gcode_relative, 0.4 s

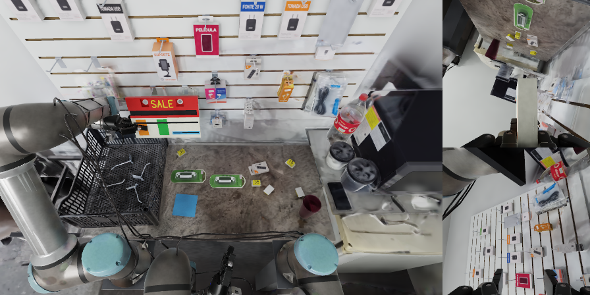R 42 -68 181, 74 -32 60, 64 3 -77, 52. L 526 303 345, -5 -99 -15, 94 0 -33, 17. Camera -128 -32 1162, 55 0 -83, 0 -100 0

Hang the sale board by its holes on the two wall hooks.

T1 G91 G1 X0.0 Y0.0 Z0.0 A0.0 B0.0 C0.0 S52.4
T2 G91 G1 X12.0 Y-0.7 Z-11.1 A-0.1 B-0.1 C0.0 S0.1
